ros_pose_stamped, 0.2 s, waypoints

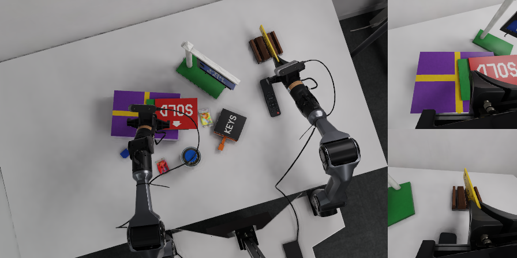R 524 -282 84, 89 12 -45, 14 -99 1, 5. L 451 201 139, 56 -20 -81, -33 -94 1, 0. Camera 223 105 1470, 10 -2 -99, -27 -96 -1
right_pose: {position: {x: 0.5240, y: -0.2823, z: 0.0835}, orientation: {x: -0.849, y: -0.062, z: -0.524, w: 0.032}}
right_gripper: {position: 0.0046}
left_pose: {position: {x: 0.4512, y: 0.2007, z: 0.1385}, orientation: {x: 0.937, y: -0.158, z: 0.307, w: 0.055}}
left_gripper: {position: 0.0000}

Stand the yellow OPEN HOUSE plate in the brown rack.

right_pose: {position: {x: 0.5329, y: -0.2831, z: 0.0747}, orientation: {x: -0.849, y: -0.051, z: -0.526, w: 0.030}}
right_gripper: {position: 0.0000}
left_pose: {position: {x: 0.4511, y: 0.2007, z: 0.1384}, orientation: {x: 0.937, y: -0.157, z: 0.306, w: 0.055}}
